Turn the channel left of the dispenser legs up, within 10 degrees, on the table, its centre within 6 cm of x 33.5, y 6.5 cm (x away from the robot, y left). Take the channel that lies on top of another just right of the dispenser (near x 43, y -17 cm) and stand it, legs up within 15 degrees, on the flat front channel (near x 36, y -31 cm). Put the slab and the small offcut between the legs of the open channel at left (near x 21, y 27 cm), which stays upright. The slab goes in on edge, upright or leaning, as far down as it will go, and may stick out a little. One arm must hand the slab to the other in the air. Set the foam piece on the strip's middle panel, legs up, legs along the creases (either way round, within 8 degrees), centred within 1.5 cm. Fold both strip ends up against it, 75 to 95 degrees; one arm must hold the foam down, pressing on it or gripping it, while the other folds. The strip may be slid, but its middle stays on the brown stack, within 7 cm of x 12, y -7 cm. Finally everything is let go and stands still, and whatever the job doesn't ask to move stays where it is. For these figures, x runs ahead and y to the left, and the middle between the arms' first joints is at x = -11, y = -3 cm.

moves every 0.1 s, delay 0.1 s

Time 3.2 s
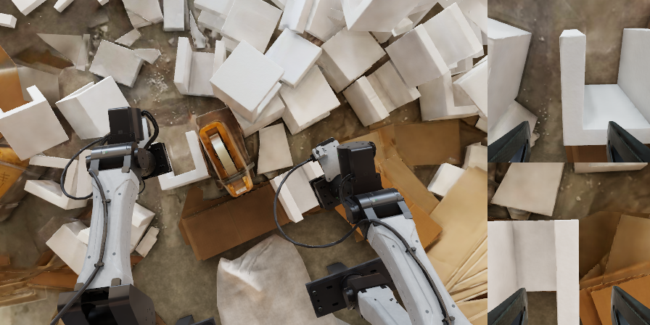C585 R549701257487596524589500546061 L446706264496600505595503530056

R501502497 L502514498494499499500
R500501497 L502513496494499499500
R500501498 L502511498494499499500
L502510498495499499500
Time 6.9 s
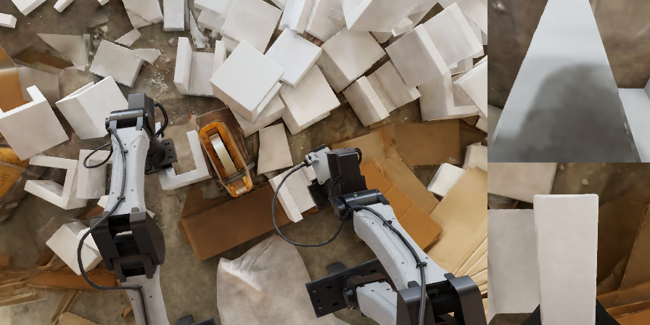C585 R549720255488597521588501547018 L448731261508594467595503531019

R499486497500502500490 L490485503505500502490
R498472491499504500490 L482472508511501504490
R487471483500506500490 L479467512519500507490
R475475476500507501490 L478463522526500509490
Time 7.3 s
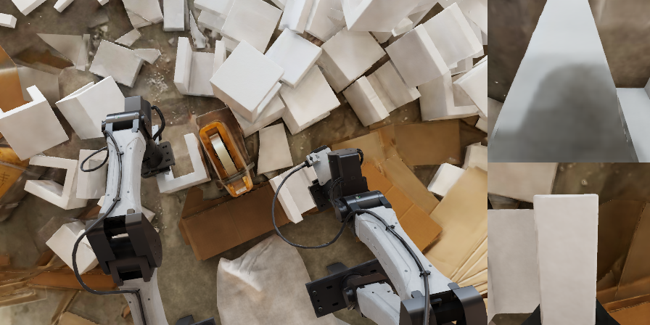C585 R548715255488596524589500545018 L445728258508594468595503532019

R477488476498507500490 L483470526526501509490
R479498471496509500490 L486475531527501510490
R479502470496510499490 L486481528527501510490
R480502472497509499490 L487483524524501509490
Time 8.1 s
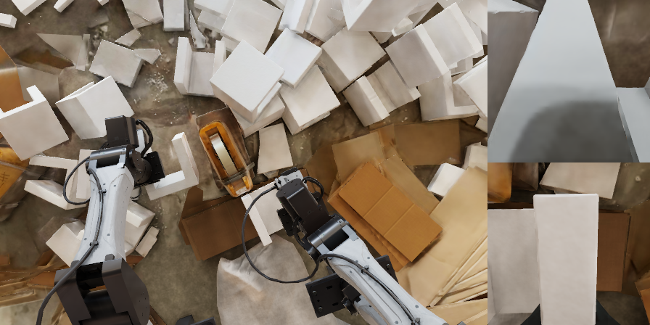C585 R528712240486596523590503544018 L441719257497600499594503533019

R475505481500506499490 L492481534530499511490
R479503487500505499490 L493482531526499509490
R483504503501505500490 L494479533528499510490
R486506517502504500490 L494478536531499510490
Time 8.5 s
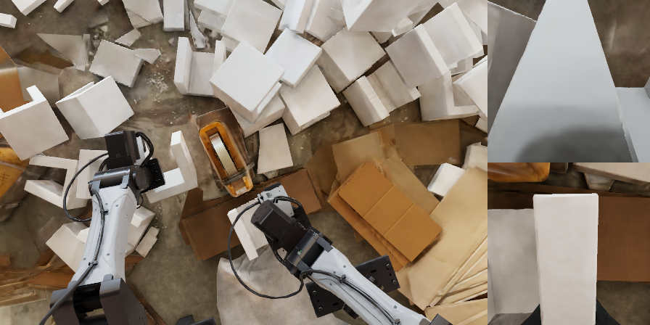C585 R521714233488597520590502544018 L440719258492599513594504534019

R490505517503503500490 L496478532532499511490
R494501513503502500490 L497476535534499511490
R497496509503502501490 L497476539535499511490
R499495508502502500490 L496476539535498511490
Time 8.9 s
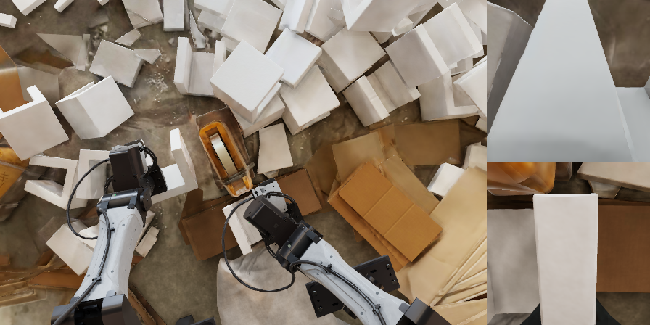C585 R519717236488597521590502543019 L440720257485594530594504534019

R500496507 L496475539535498510490
R500496506 L496473539535498510490
R501497504 L497471539536498509490
R502499502 L497469539536498509490
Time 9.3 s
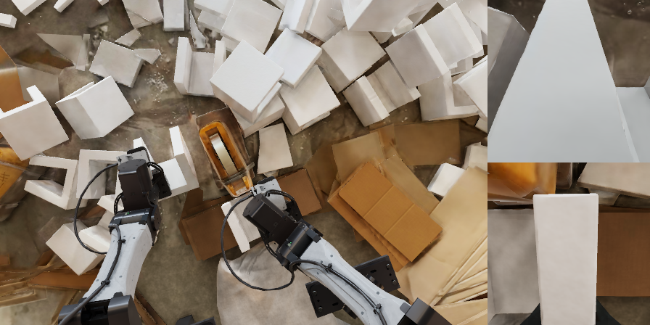C585 R518715237487597523591502542019 L439723258479587545594505535019

R503500500 L497469537535498509490
R502501499 L497471536534498509490
L498476533533498508490
L499482529531498508490
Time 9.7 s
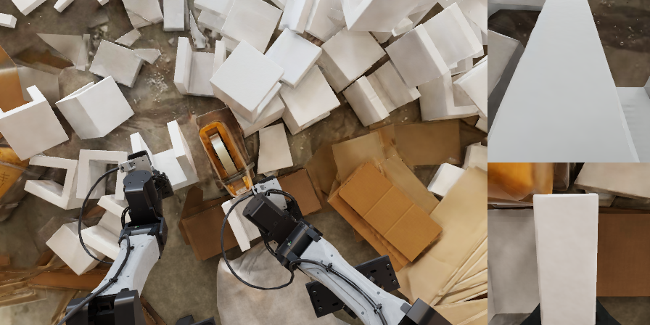C585 R519715237489597523591501542019 L439722262473574561593504536019

L499484526529499508490
L499481526530499508490
L499479526530499508490
L500478524530499508490
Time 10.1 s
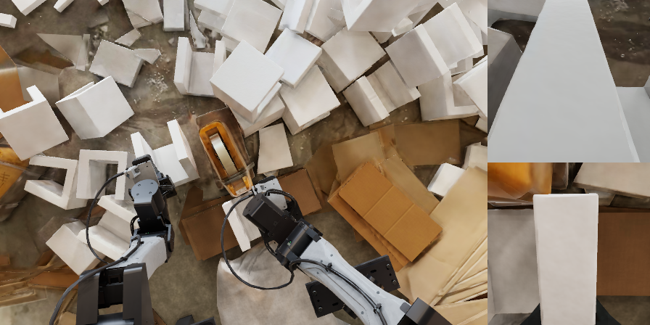C585 R519716237489597523591501541019 L439728263470564570593503537019

L501480521529499508490
L501481519529499508490
L501485517525499507490
L501486516521500505490
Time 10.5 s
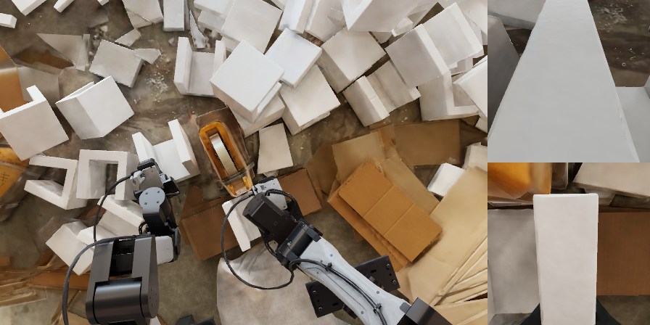C585 R519716237489597523591501541019 L439732265467552578593502538019

L501488513517500505490
L501490511513500504490
L501492509511500503490
L502494507509500503490
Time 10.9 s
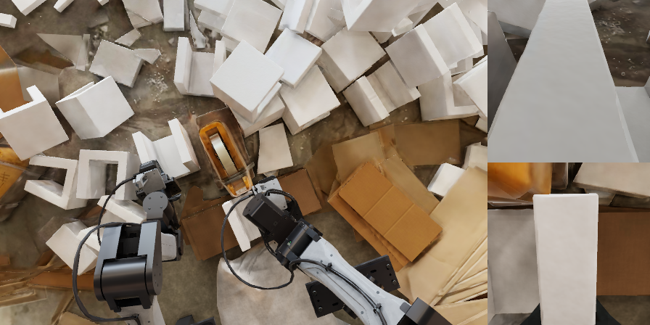C585 R519716237489597523591501541019 L438733267466546582592501538019

L502496505507500503490
L503498503506500502490
L503501502505500502490
L503503501504500502490
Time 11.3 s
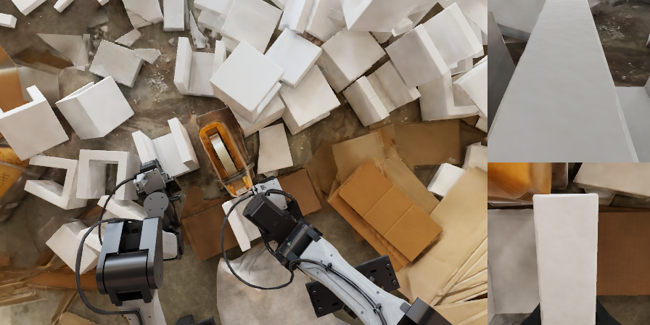C585 R519716237489597523591501541019 L438734268465543583592501538019

L504502501503500502490
L504502499
L504501499
L504501499
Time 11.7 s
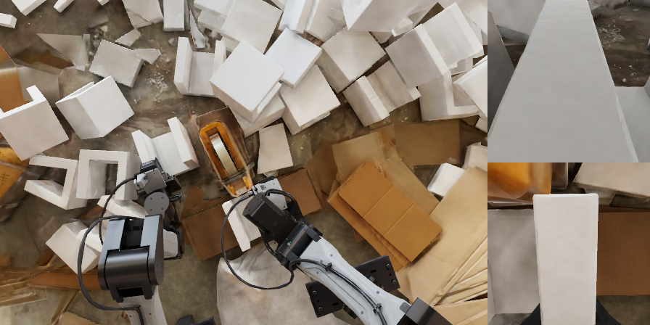C585 R519716237489597523591501541019 L438734268465542584592501538019

L504501499502500501537
L504501499502500501537
L504500499502500501528
L502491503504500501500
L499487506506500501500
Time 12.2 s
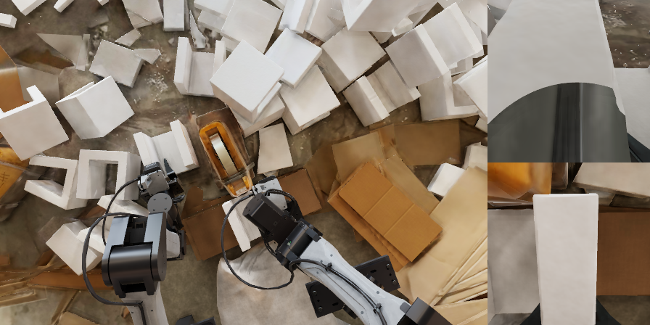C585 R519716237489597523591501541019 L439738266465545582593502538054

L498487505506500501500
L499488505505500500500
L499492503503500500500
L499495502
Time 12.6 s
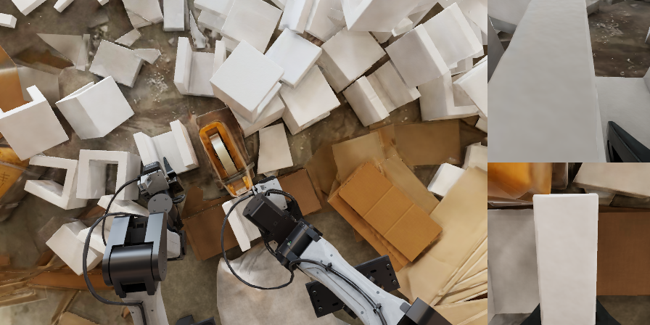C585 R519716237489597523591501541019 L439736267465541584593501538054

L499496502
L500497502
L501497502
L501497502
L500497502
L500497501
L500497501
L501498501
hold
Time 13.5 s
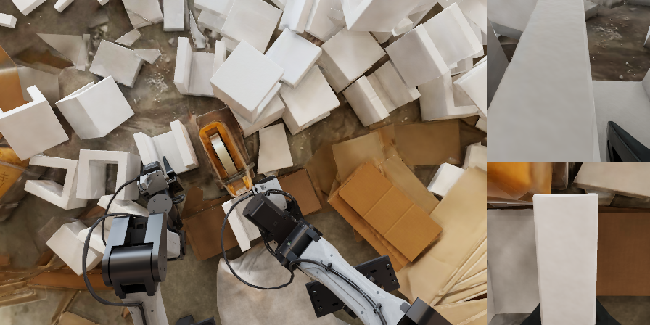C585 R519716237489597523591501541019 L439735268465540584593501538054

hold
L504498487493500497500
L507494475486499495500
L511484469483499493500
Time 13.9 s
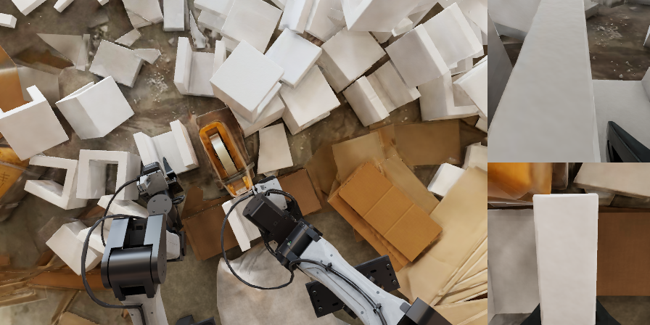C585 R519716237489597523591501541019 L440733264465545582592502538054

L513479470483499492500
L515483466482499492500
L511500471483499493500
L514504470482499493500
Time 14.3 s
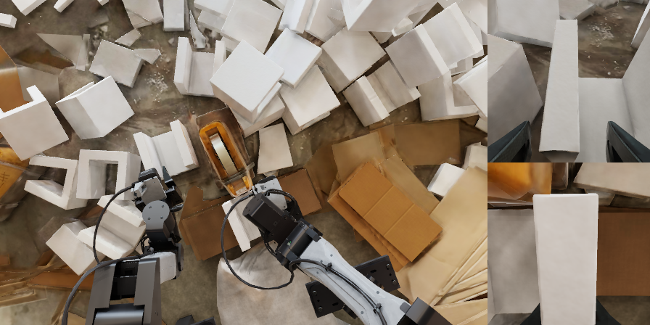C585 R519716237489597523591501541019 L443719258468553578593500538054

L517502470481499493500
L522491467480499492500
L517490474484498493500
L517498468480497492500
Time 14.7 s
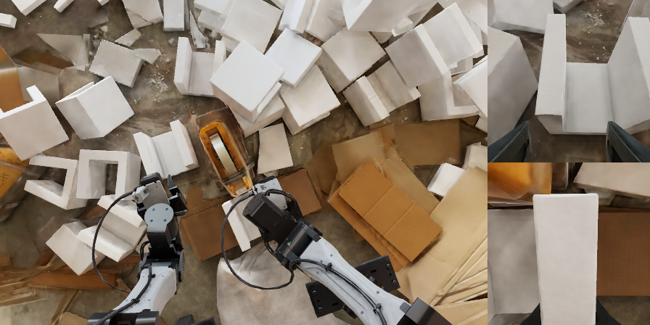C585 R519716237489597523591501541019 L449711253473562574593498536054

L519506461475498491500
L520505462476498492500
L522504465477499490515
L523511464477499488515
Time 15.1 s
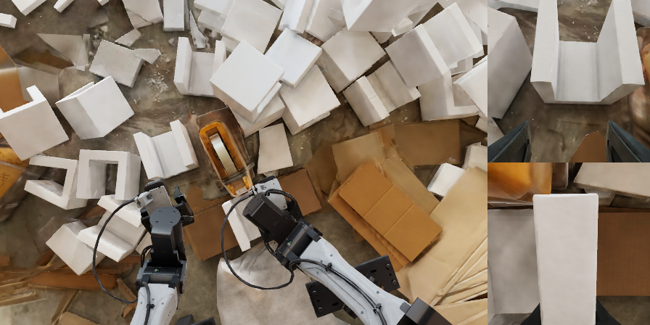C585 R519716237489597523591501541019 L455707246477574563593497537061

L524522460474500486508
L524526457473500485500
L525527457472500485500
L525526457472500485500
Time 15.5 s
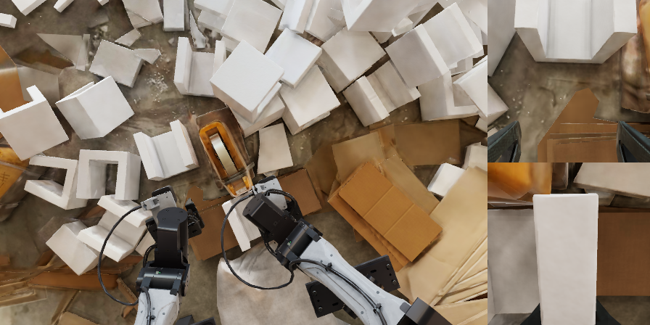C585 R519716237489597523591501541019 L462712236488588546593493537069

L526526457472500485500
L525528455471500485500
L525529456471500485500
L525528459473500485500
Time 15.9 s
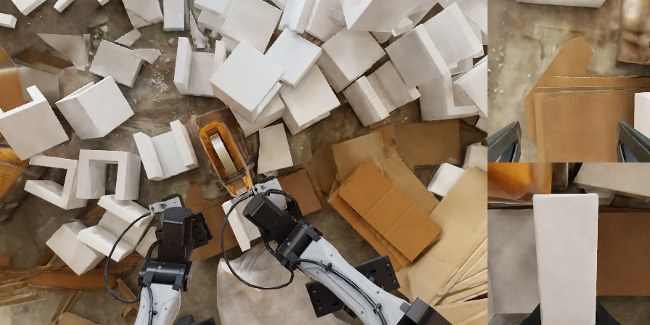C585 R519716237489597523591501541019 L468718226501596526592489538069

L521531469479500488500
L516533478484500491500
L512532485488499493500
L508523490492499495500
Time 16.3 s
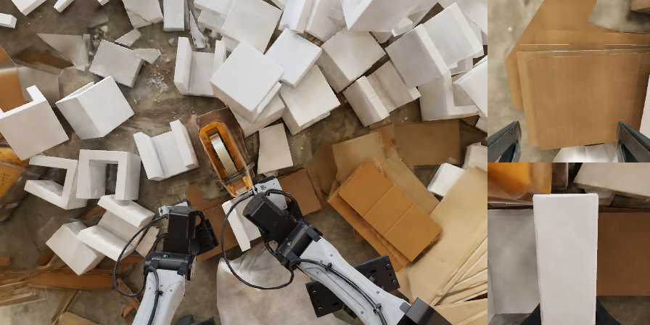C585 R519716237489597523591501541019 L473726220510599511591487539069

L506519491494499497500
L504518490494499498500
L502521486493499499500
L501521483492499499500
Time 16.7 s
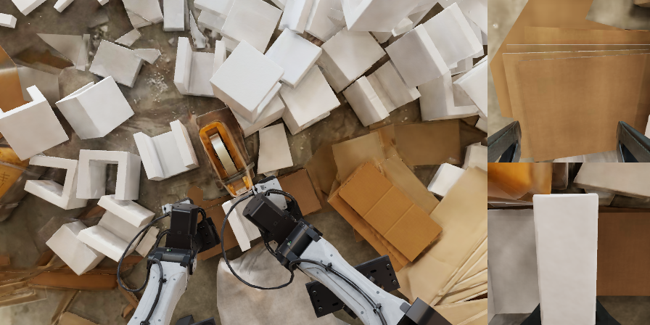C585 R519716237489597523591501541019 L473730221511599511591485539069

L501519483492499499500
L501517485492499499500
L501517485492499500500
L501517484492499500500
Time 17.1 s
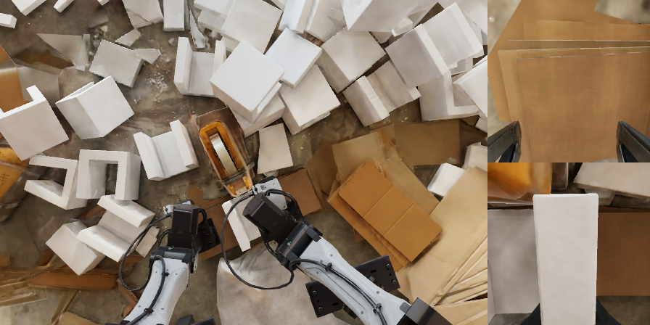C585 R519716237489597523591501541019 L473733220511599510591486539069

L501514484492499500500
L501512484493499500500
L501510485493499500500
L501510484492499500500
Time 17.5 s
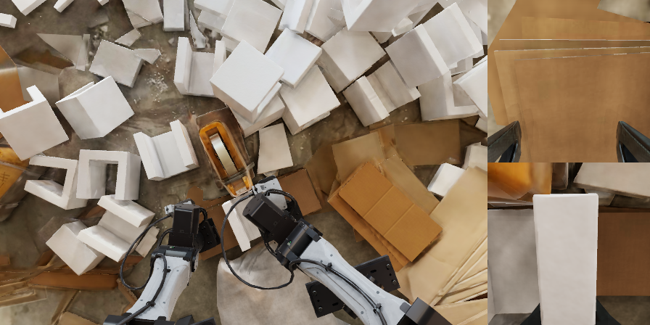C585 R519716237489597523591501541019 L474734220511599510591486539069

L500509485492498500500
L500509485492498500500
L500507487494499500500
L501504491496499499500
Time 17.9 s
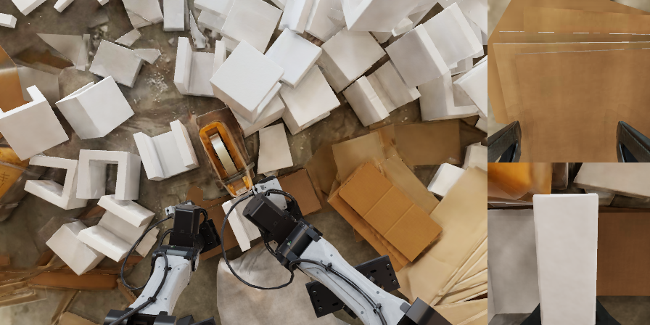C585 R519716237489597523591501541019 L474736218511599507590487541069

L501501494
L501501495
L500501496
L500501497
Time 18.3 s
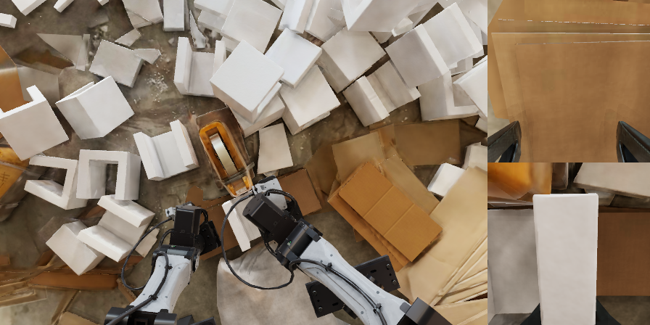C585 R519716237489597523591501541019 L474736217512599505590487541069

hold
hold
hold
hold
